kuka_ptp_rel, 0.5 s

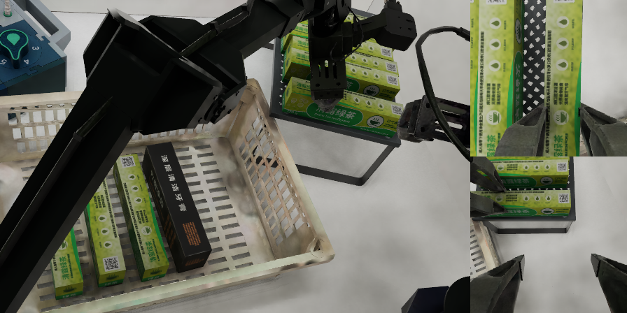R joints 39 -44 53 -35 63 66, 221 -245 267, 59 -16 -79, -26 -96 0, 69. L joints -46 42 -33 -20 68 63, 361 -180 174, -7 -40 -91, -97 24 -3, 26. Camera -118 201 713, 54 -31 -78, -18 -95 26

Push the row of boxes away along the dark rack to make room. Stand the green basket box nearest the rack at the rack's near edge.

L: PTP_REL {A1 0.00, A2 -0.11, A3 0.29, A4 -0.06, A5 -0.22, A6 -0.11}
L: GRIP(48.7)
